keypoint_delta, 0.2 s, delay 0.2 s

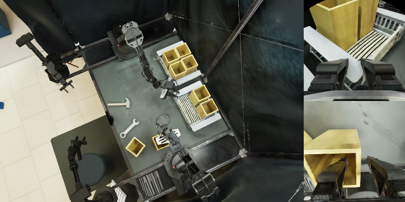R 100 1322 79, 0 100 1, 92 -1 39, 39. L 178 1329 379, 83 44 -35, -39 0 -92, 20. Camera 1426, 0 97 24, 100 0 0

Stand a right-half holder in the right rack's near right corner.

R500501501504500502496499498 L499510503499508506495507498
